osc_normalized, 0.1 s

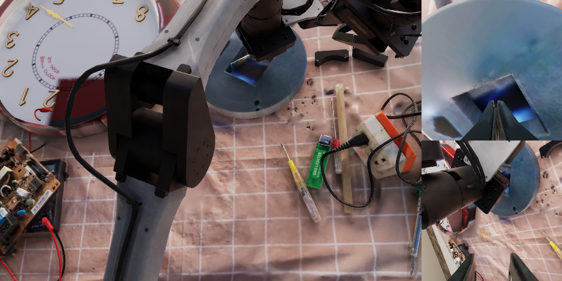R 382 -54 224, 37 56 -74, -37 -65 -67, 27. L 486 49 45, 16 12 -98, -89 -42 -19, 3. Camera 16 -12 692, 43 19 -88, 2 -98 -21

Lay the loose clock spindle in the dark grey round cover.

[0.000, 0.000, 0.000, 0.000, 0.000, 0.000, 0.44, 0.003, -0.001, -0.014, 0.000, 0.000, 0.000, 1.00]
